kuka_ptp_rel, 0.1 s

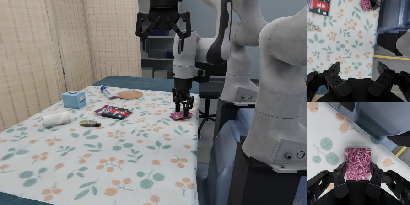R joints 38 9 6 -159 -4 168 149, 269 13 27, 0 0 -100, -55 83 0, 53. L joints 1 -42 -1 -154 1 112 45, 326 259 307, 0 2 -100, -100 0 0, 85. Camera 258 839 371, 15 -93 -35, -99 -16 0

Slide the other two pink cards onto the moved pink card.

R: PTP_REL {A1 0.00, A2 0.50, A3 -0.06, A4 0.08, A5 -0.17, A6 0.47, A7 0.09}
R: GRIP(42.4)
